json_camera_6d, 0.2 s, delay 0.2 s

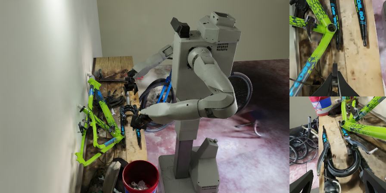R -120 -19 2076, -3 78 -63, -98 11 19, 71. L -63 194 1616, -34 42 84, 92 33 21, 8. Camera 1332, 0 -83 -56
{"right": {"position": [-0.120, -0.019, 2.076], "rotation": [-0.217, -0.618, -0.756, -0.976, 0.110, 0.190], "gripper": 0.071}, "left": {"position": [-0.063, 0.194, 1.616], "rotation": [0.190, -0.848, 0.494, 0.921, 0.329, 0.210], "gripper": 0.008}}

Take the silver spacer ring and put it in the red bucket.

{"right": {"position": [-0.112, -0.044, 2.138], "rotation": [-0.303, -0.580, -0.756, -0.937, 0.038, 0.346], "gripper": 0.072}, "left": {"position": [-0.054, 0.221, 1.566], "rotation": [-0.073, -0.834, 0.547, 0.980, 0.040, 0.192], "gripper": 0.000}}
